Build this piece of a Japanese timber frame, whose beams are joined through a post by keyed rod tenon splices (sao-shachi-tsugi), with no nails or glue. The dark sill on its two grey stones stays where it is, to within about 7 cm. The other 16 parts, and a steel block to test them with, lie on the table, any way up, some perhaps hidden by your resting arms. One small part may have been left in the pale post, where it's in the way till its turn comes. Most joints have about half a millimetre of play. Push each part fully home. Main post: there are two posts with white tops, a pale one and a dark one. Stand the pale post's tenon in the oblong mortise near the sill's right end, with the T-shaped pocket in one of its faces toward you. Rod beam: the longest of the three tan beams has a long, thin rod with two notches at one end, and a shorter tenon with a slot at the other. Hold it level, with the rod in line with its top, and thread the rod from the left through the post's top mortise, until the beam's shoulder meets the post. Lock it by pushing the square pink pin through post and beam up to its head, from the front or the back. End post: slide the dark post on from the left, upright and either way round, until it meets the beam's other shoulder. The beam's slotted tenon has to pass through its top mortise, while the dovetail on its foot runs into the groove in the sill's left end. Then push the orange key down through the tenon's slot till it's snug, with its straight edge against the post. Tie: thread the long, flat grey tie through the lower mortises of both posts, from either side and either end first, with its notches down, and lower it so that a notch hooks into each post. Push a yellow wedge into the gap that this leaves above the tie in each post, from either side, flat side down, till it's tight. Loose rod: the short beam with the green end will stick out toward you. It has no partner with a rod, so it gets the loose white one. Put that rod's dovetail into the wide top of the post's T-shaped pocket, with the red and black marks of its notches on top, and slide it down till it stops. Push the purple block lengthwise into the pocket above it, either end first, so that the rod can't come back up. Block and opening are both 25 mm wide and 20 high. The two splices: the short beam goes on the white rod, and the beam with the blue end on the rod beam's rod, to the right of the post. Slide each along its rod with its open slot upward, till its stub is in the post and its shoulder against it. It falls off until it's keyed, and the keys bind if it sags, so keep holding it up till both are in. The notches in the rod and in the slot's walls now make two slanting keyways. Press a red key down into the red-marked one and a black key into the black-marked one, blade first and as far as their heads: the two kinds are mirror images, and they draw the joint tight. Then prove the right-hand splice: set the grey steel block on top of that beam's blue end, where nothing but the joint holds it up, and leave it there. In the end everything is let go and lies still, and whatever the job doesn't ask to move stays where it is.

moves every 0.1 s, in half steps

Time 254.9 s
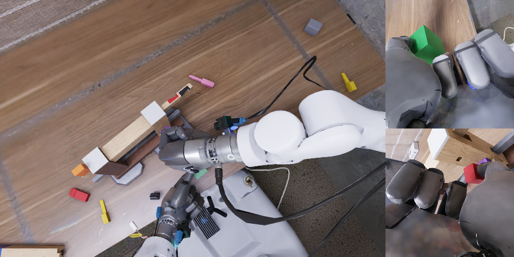C578 R487650279464570561588504547015e615609259 L502670259566504575502600493038e458623128

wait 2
R500506500
R500512500500502500490
R500514500
R502516498
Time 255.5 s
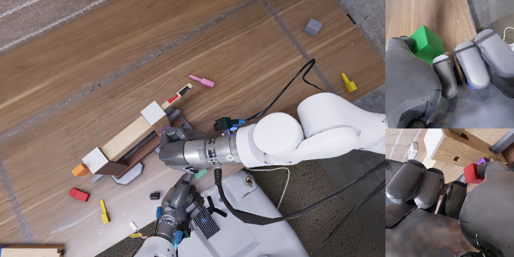C578 R487652280465570562588503547015e615609259 L502670259566504575502600493038e458623128

R500516500
R500516500
R502512500
R502508498
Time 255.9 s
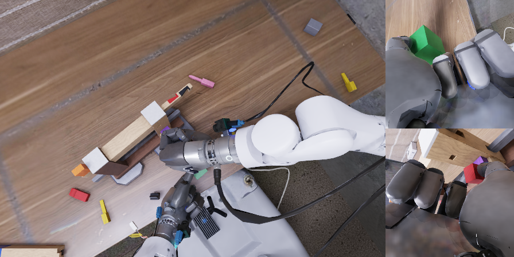C578 R487654279464570562588504547015e615610258 L502670259566504575502600493038e458623128

R500508500
R500508500
R502508500
R502508498
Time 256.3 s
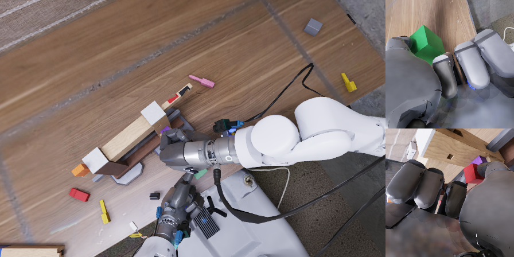C578 R487655279464570562588504547015e615610258 L502670259566504575502600493038e458623128

R502510500500502498490
R504510499
R506516499
R506520499497500496490
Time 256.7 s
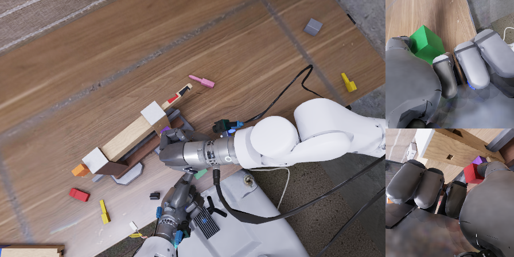C578 R487655280465570562589504546015e615611258 L502670259566504575502600493038e458623128

R500500500500500500490
R500500500
hold
hold
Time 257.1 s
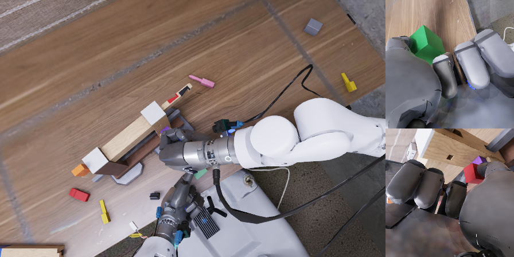C578 R487655280465570562589504546015e615611258 L502670259566504575502600493038e458623128

R504498499
R506496499
R506496499
R504498501
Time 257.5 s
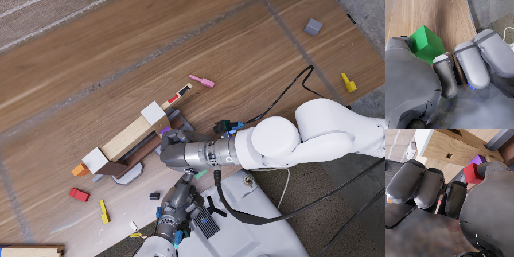C578 R487655279465570562589504546015e616611258 L502670259566504575502600493038e458623128

R502500502
R500502502
R502504502
R502504502
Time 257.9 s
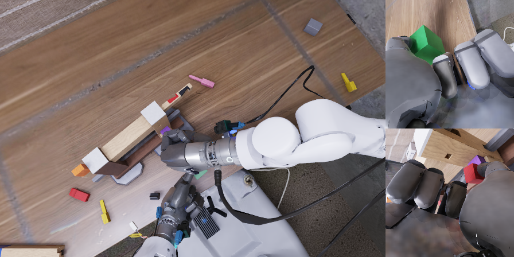C578 R488655279465570562589504546015e616611257 L502670259566504575502600493038e458623128

R500504500
R497502496
R498502498
R496502501
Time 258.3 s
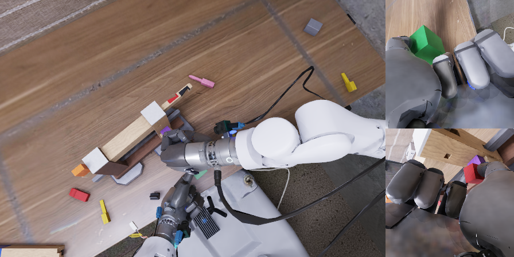C578 R488656279465570562589504546015e616611257 L502670259566504575502600493038e458623128

R499502504
R501500504
R502500502
R504500499
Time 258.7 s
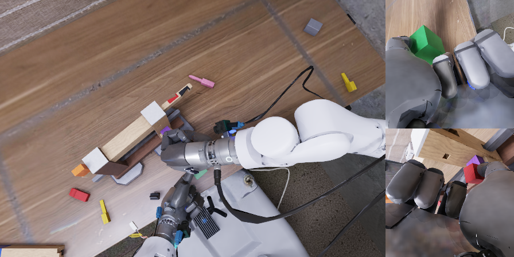C578 R488656280465570562589504546015e616611257 L502670259566504575502600493038e458623128

R500500500
hold
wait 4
R500504500499502496490
R502510498
